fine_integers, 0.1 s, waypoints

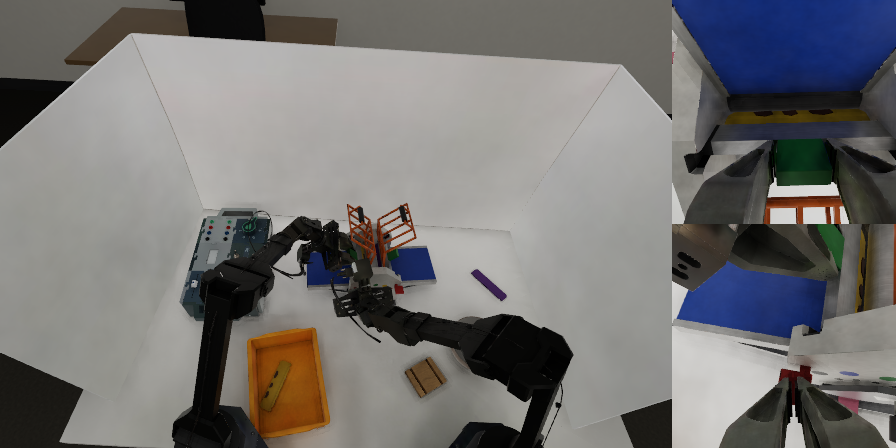R 375 8 119, 65 22 -73, 32 -95 0, 0. L 486 15 134, 8 -71 -70, 99 11 0, 32. Camera -73 63 980, 62 1 -78, 5 -100 3
37458,771,11856,-27784,-4504,-10961,0,48595,1527,13365,16406,18414,-6857,3167

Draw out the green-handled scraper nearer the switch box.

37380,712,11464,-27876,-4499,-10874,0,48585,1727,13765,16413,18267,-6819,0
